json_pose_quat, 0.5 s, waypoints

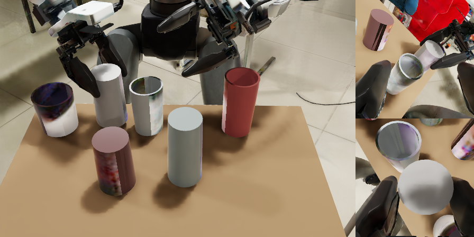R 296 -135 18, 41 48 -77, 77 -64 1, 50. L 297 -18 75, 32 -90 -30, -74 -44 51, 73. Camera 806 -57 374, -75 5 -66, 8 100 -1
{"right": {"position": [0.296, -0.135, 0.018], "rotation": [0.139, -0.852, -0.402, -0.306], "gripper": 0.050}, "left": {"position": [0.297, -0.018, 0.075], "rotation": [0.462, 0.763, -0.261, 0.369], "gripper": 0.073}}

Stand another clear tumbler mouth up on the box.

{"right": {"position": [0.290, -0.150, 0.080], "rotation": [0.173, -0.855, -0.374, -0.316], "gripper": 0.009}, "left": {"position": [0.300, -0.014, 0.088], "rotation": [0.503, 0.765, -0.206, 0.347], "gripper": 0.074}}
